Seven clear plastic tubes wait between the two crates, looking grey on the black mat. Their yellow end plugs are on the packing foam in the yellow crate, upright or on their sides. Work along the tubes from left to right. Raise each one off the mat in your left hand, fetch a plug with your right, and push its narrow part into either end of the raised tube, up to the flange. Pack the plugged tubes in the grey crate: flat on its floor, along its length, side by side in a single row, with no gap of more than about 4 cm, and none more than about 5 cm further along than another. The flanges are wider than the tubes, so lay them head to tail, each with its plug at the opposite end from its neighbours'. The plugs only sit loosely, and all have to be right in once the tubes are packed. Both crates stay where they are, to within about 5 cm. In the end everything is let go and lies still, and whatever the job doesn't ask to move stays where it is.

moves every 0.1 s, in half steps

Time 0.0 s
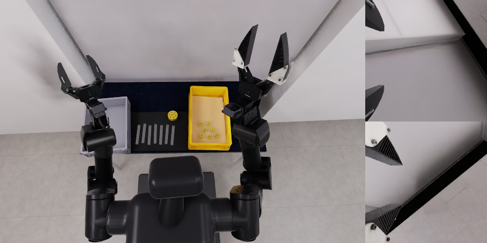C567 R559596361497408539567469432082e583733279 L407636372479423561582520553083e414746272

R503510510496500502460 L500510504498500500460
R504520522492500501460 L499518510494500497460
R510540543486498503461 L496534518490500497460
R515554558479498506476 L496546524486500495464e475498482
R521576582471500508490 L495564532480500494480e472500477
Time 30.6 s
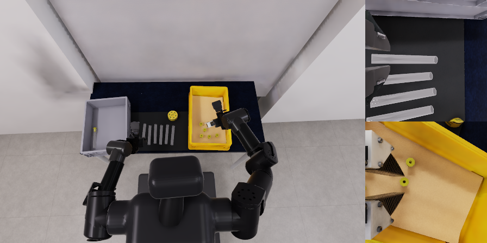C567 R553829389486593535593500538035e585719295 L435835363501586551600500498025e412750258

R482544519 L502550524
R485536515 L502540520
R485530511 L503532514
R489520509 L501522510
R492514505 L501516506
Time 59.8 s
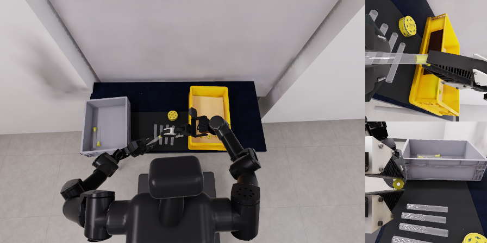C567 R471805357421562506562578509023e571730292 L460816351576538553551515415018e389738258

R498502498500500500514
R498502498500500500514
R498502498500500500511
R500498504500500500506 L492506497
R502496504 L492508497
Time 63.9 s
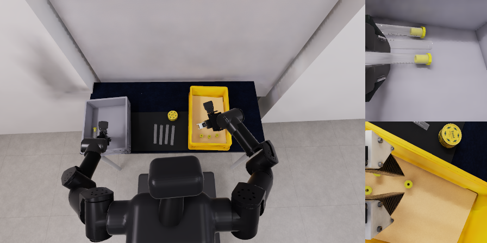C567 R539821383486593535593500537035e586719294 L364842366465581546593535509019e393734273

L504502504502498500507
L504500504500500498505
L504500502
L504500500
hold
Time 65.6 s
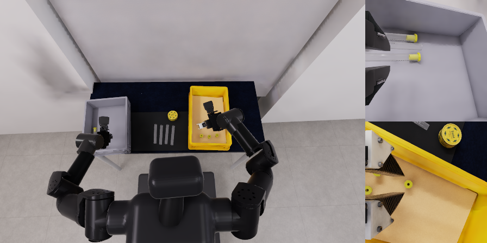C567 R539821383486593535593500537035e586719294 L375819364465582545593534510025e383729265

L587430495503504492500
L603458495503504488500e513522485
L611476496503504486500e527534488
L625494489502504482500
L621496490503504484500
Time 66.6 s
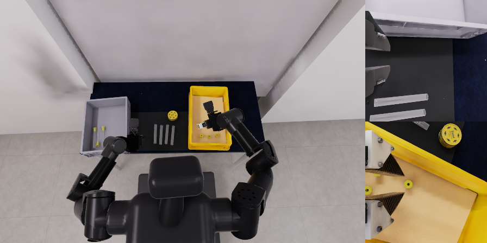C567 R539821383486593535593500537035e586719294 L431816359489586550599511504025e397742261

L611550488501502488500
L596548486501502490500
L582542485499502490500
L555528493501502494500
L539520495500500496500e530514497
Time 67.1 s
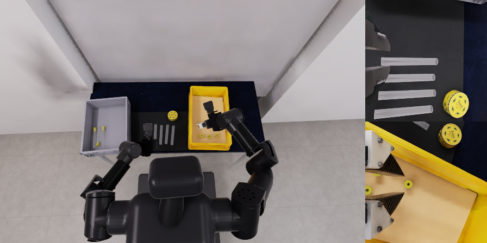C567 R539821383486593535593500537035e586719294 L455826357498586551600501502025e409748261

L516510499e520508496
L504504498
L492502501
L496502500
L496502500
L496502502
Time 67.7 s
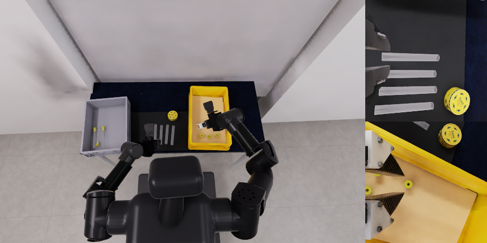C567 R539821383486593535593500537035e586719294 L457827357499586550600500503025e411749261

L496500502
hold
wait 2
R497510506 L499510506
R495520512 L497520514
R492534519 L498536524
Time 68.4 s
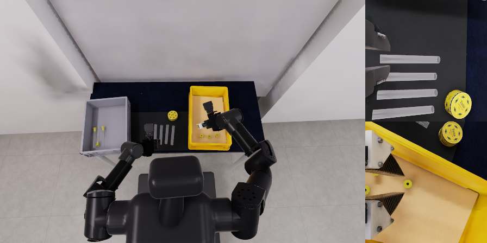C567 R539825385486593535593500537035e584720295 L456830358498586550600500503025e412749262

R488542527 L499546534
R488546523 L499548530
R486544521 L498546528
R488536517 L500538524
R489528513 L498530520
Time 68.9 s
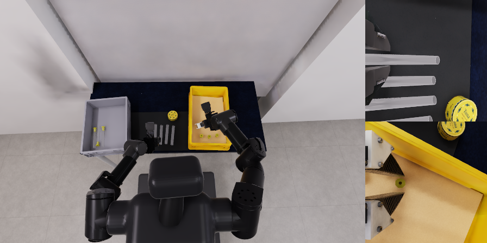C567 R538836389486593535593500537035e575721299 L456841365498586550600500503025e417749269

R491516511 L499520514
R495512508 L501514510
R498508502 L504508504
R498506496 L502504500
R499504494
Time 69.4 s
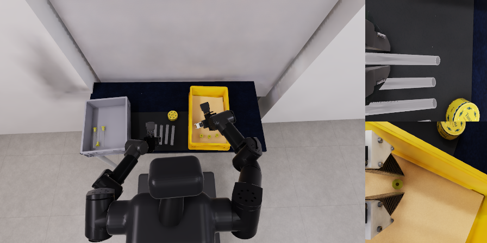C567 R536838390486593535593500538035e572721300 L456844367498586550600500503025e419749271

R500504496
hold
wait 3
R500500500500500500492
R500500500500500500492
R500500500500500500493
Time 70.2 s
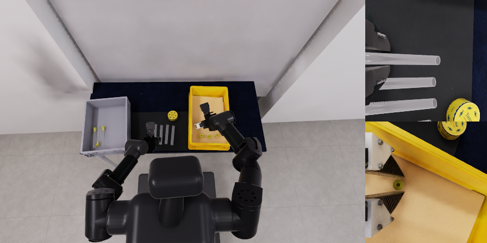C567 R536839390486593535593500537030e572721300 L456844366498586550600500503025e419749271

hold
hold
hold
hold
hold
R500500500500500500482 L500500500500500500483
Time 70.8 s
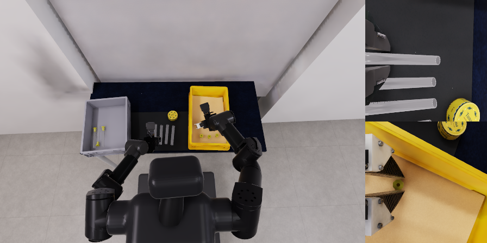C567 R536839390486593535593500537026e572721300 L456844366498586550600500503023e419749271

R500500500500500500482 L500500500500500500483
R500500500500500500485 L500500500500500500487
R500500500500500500489 L500500500500500500490
R500500500500500500489 L500500500500500500490
R500500500500500500489 L500500500500500500490
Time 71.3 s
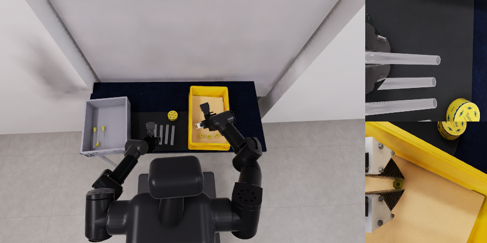C567 R536839390486593535593500537021e572721300 L456844366498586550600500503019e419749270

R500492498 L500492498
R502484496 L500482496
R503466492 L504466498498498498490
R503454490500500502490 L506454503499494494490
R497434490504500504490 L513444513497488488490
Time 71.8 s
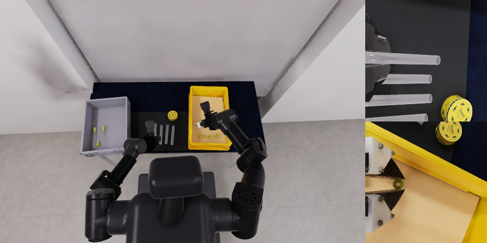C567 R535830388484592535593501537021e578721298 L457837366499587549600498506019e418749270

R497420484505502506490 L515442515493482485490
R486414477505504510490 L522440528494474479490
R480416474507504513490 L525442536494470475490
R463430469508504519490 L523446536492468473490e518494526
R451446464510504523490 L521452534490468473490e514492527
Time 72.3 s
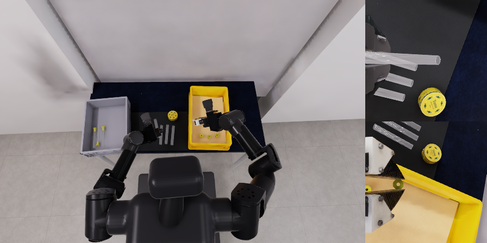C567 R527808385474586543593511534021e590722288 L463824371506591542593479531019e422748272

R436470456512506527490e527542424 L515458533490468475490
R422488451513508531490e516550413 L519460532490468475490
R411504440513508533490 L518464528490468475490
R405510434513506535490 L518464528492468473490e507494517
R409504436513506535490 L516466525490468473490e499492516
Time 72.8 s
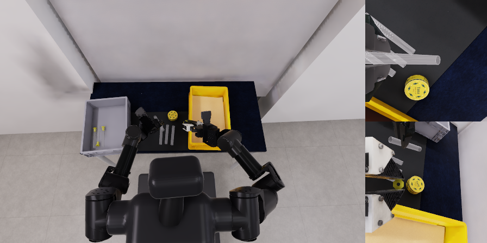C567 R506801377454567558589533532021e593732269 L468816377517592536572464559019e427748276

R411500434511508535490 L510468525490470477490
R413496440511508533490 L514470523492472477490
R416494445509506533490 L514474519494476479490
R427500460508504527490 L509482515495482486490e487494511
R440506477506504519490 L505486510497488492490e475492512
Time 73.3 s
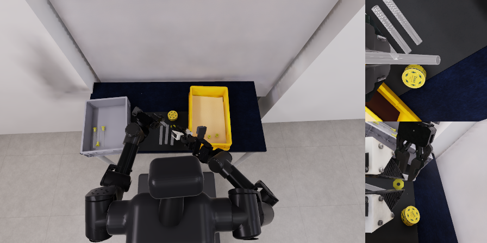C567 R489797368443547568580550532021e588739253 L471810381525591534552458574019e429747278

R454512494501504512490 L497492508
R463512505499502508490 L506492505
R479508512 L502494502
R485504513 L502494502e475492508
R493498509 L502494502e475492508
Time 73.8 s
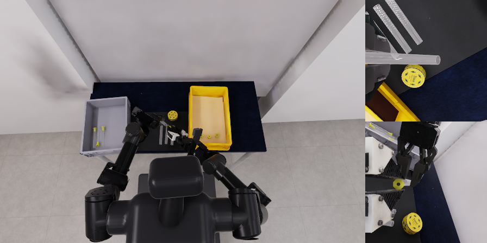C567 R482800369442543569578555531021e581743253 L471810382525591534550458576019e426746280

R496496504 L498496504
R498498502 L504498500
hold
hold
R498496502
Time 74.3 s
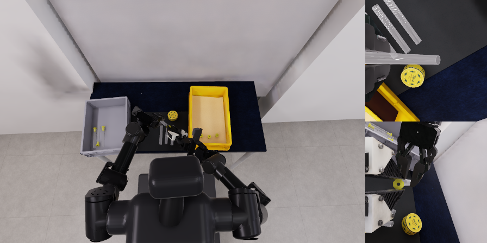C567 R481800369442543569578555531021e581743253 L471810382525591534551458575019e425745280

hold
hold
hold
hold
R492498503
R485496507502502500490
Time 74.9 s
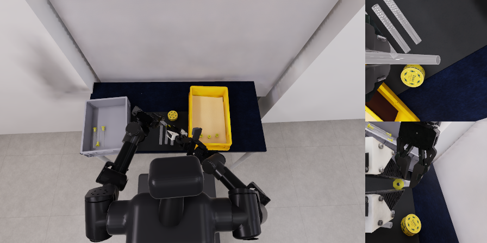C567 R480800370442542570578555531021e581743253 L471809382525591534550458575019e424745280

R487498509
R491504507
R497504512
R495502512
R497498512
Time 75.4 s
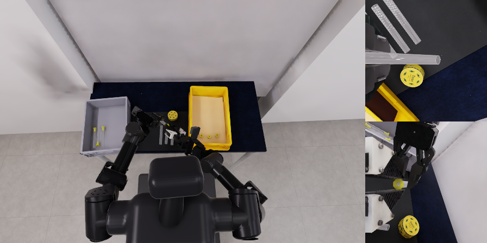C567 R478800372442542570578555531021e578744255 L471809382524591534550458576019e424745280

R497494510
R499496510
R499498512
R499498508502502500490
R497498506506504501490 L504502498
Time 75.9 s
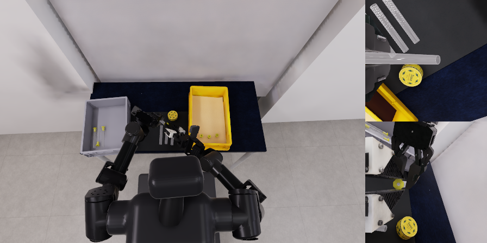C567 R478799374443541571578554532021e577744255 L470809383524591535550457576019e424745280

R498502504512508505490 L504502496
R498506502513512507490 L505504494
R498510498515514507490 L507504493
R498512498517514508490 L507506491
R498512496510510505490 L507506491
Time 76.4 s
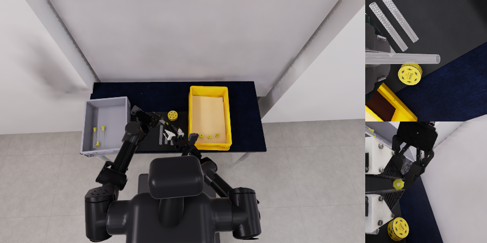C567 R477800374448527581578554532021e570747249 L470809383524590535550457576019e424745281

R498510498 L507506491
R500506498 L507504493
R502504498 L507504493
R502504498 L507504493
L506502495
